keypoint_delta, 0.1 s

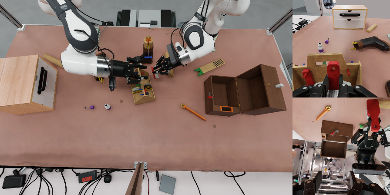R -3 561 323, 93 35 7, -9 5 99, 58. L 51 719 428, -85 50 -16, -18 1 98, 22. Camera 936, 0 95 32, 100 0 0

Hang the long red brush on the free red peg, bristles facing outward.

R502501497500500496499501505 L486537524517518473511519516
